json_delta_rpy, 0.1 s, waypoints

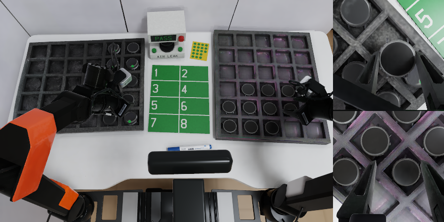R 288 -373 70, 44 35 -82, 66 -75 3, 56. L 321 158 73, 38 -41 -83, -69 -72 4, 46. Camera 9 25 790, 35 1 -94, -2 -100 -2

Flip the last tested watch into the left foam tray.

{"right": {"position": {"x": -6.2, "y": -19.5, "z": -8.2}, "rotation": {"roll": 1.0, "pitch": 2.0, "yaw": -0.4}}, "left": {"position": {"x": -1.0, "y": 5.1, "z": -2.9}, "rotation": {"roll": 1.2, "pitch": -0.3, "yaw": -0.3}, "grip": 0.33}}
